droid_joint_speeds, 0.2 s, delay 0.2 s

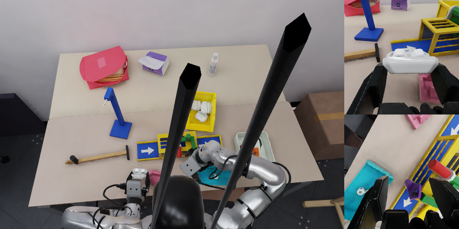R joints -97 -74 79 -32 24 25 58, 239 -69 124, 13 29 -95, 77 57 28, 53. L joints -35 72 -97 -41 -35 -28 78, 221 126 78, 97 -12 -22, -13 -99 0, 53. Camera -49 21 1004, 49 -3 -87, -5 -100 1

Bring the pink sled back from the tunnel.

[0.36, -0.69, 0.04, 0.14, 0.18, -0.51, -0.30, 0.42, 0.01, -0.31, -0.01, 0.17, 0.04, 0.14, -0.04, 0.49]
